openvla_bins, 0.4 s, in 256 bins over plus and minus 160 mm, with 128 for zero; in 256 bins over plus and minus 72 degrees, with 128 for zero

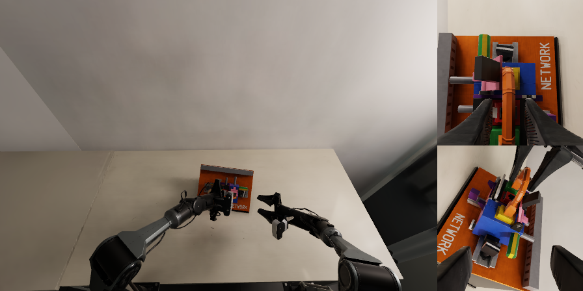R 173 245 790, -80 -17 58, -12 -90 -42, 70. L 27 224 823, 54 8 83, -12 99 -2, 29. Camera 926, 2 -67 -74

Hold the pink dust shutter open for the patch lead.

128 128 128 128 128 128 179 128 129 129 128 128 128 77
